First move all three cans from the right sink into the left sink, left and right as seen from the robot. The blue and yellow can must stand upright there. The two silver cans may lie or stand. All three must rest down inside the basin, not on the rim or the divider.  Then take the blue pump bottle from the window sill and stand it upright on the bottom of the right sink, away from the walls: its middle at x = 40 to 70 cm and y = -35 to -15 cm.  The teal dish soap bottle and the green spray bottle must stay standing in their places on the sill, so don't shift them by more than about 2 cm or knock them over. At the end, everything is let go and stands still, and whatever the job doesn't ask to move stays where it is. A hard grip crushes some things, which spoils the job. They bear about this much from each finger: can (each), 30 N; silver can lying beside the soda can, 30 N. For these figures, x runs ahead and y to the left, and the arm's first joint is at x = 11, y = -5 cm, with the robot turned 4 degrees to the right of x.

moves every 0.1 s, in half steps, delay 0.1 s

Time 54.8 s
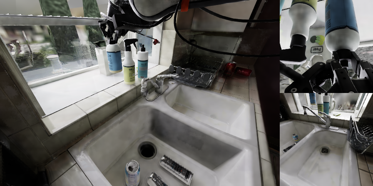C532 R468518390462575555418500443027e602495310

R610466438
R652462432
R687464435
R710472448504506499490
R724482463503512497490
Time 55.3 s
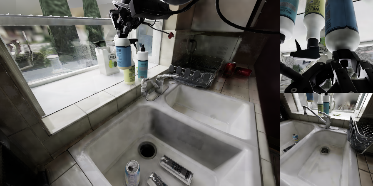C532 R483511382461575553418499442027e617484301

R726490477504518499490
R725494485504520499490
R719494494504522501490
R716494497504524501490
R712502502503528501490
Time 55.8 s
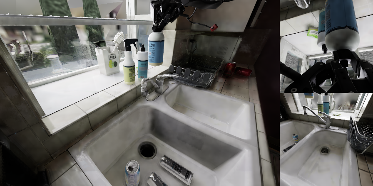C532 R519505380469575558413501451027e641476282

R710512503503530501490
R706534509503532501490
R701554513503534501490
R688582519503536501490
R675600525503538501490
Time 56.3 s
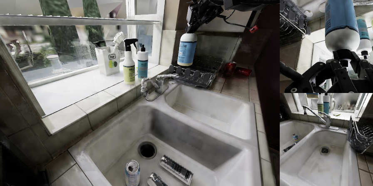C532 R554508383480575563405503467027e656478266

R653620533505538503490
R635634539507538502490
R613648542509536501490
R598656545509536501490
R580660545509534501490
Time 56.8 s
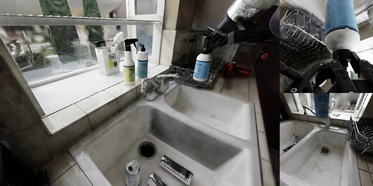C532 R580534391497575566400504491027e657480258

R568664545507534502490
R557666544507532502490
R553668545505530503490
R549670545505526503490
R544672544503524503490
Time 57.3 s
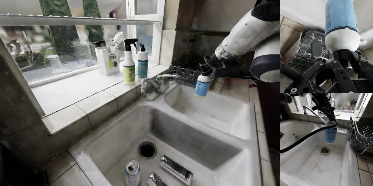C532 R591562398510573567401506509027e647478264

R539676540503518503490
R531678536502514506490
R518674528500508506490
R506668523501504508490
R494644519499502509490
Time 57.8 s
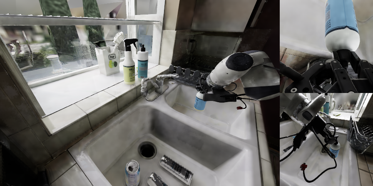C532 R599597403518572567402507518027e637477288

R492622515500502506490
R492586513
R492560509
R494536506
R497522505
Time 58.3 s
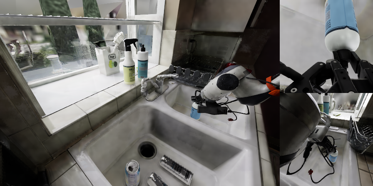C532 R598615405517574565402506519027e637480307

R501510502
R502504499
R503504497
R505504496
R505504496
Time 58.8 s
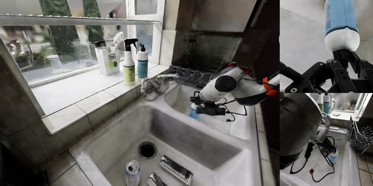C532 R598615405517574566402505519027e637481309

R504504494
R504504494
R504504492
R504504492
R504504492
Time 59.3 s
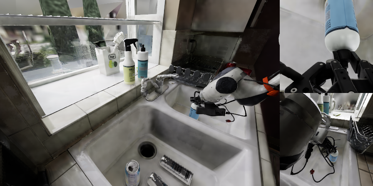C532 R598615406516573567402504519027e637481309

R504504494
R504504494
R504504494
R504502494
R503502495
R503502495
R503502497
R503502497
R503502497
R504502499
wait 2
R502502499500500500535
R501500497500500500535
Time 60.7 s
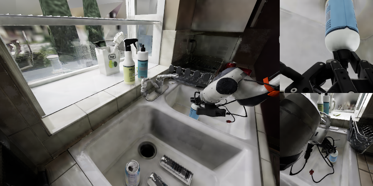C532 R598616405516572567402505519027e637481309

R502500499500500500535
R495494504501500502526
R488490508503500501518
R487488511503498503509
R482474498
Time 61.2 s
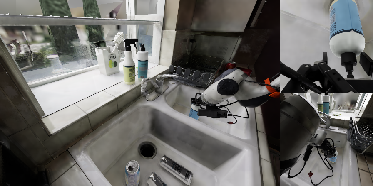C532 R600617404518573566402506520061e637481308

R480460486
R476434455
R478412427
R483382417
R489356417
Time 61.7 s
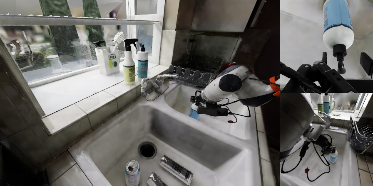C532 R596610399516574566402503520061e637479299

R500354439503498495526
R509360459504498494526
R514392474503496497523
R516424484501496496514
R518462490499498496506
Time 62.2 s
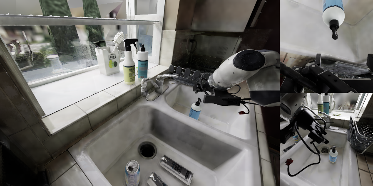C532 R593585391516572568402502520084e639477270

R515486493496498495500
R511500494494500496500
R507504496494500496500
R505504496494500496500
R505504496496500495500
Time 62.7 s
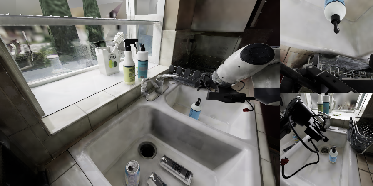C532 R594582390515572568402502520087e641478265

R506504498
hold
hold
hold
hold
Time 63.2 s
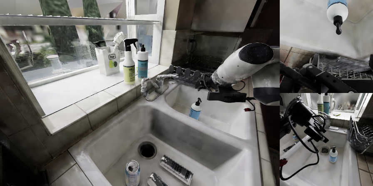C532 R595582390517572567402504520087e641478265

hold
hold
hold
hold
hold
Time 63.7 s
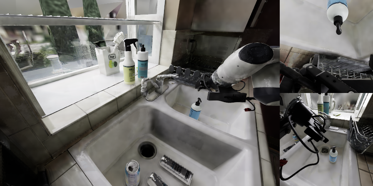C532 R595582390517572567402504520087e641478265

hold
hold
hold
hold
hold
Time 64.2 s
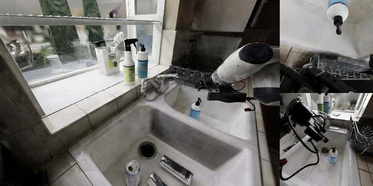C532 R595582390517572567402504520087e641478265

hold
hold
hold
hold
hold
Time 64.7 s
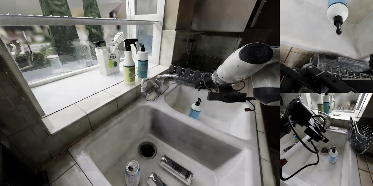C532 R595582390517572567402504520087e641478265

done
